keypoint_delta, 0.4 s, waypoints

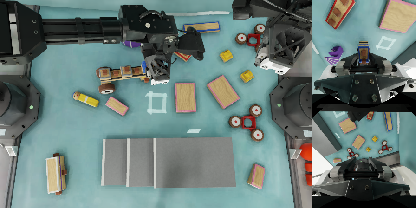R 251 434 214, 1 100 0, 36 0 93, 46. L -14 601 245, -21 98 -2, 21 2 -98, 31. Camera 668, 1 98 21, 100 -1 0

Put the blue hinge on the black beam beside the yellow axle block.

R501500500499501496502501504 L497524504480495526492497466
